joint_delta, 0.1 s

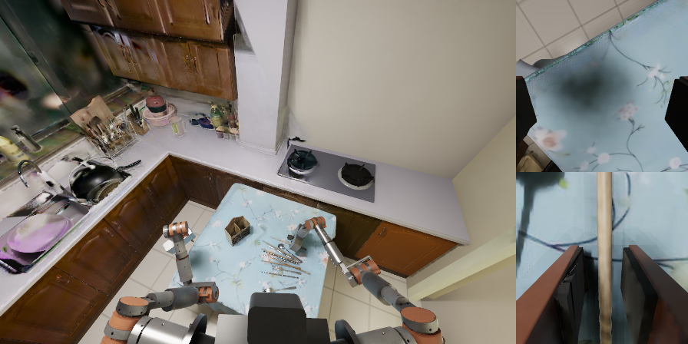R joints -54 83 73 -57 26 82 -48, 546 -165 19, 7 19 -98, 94 -34 0, 19. L joints -113 -106 73 -119 23 121 -26, 448 460 175, 24 1 -97, 65 -75 15, 72. Camera -71 32 1318, 69 3 -72, 3 -100 0

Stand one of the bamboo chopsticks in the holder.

R498501501504500495498499
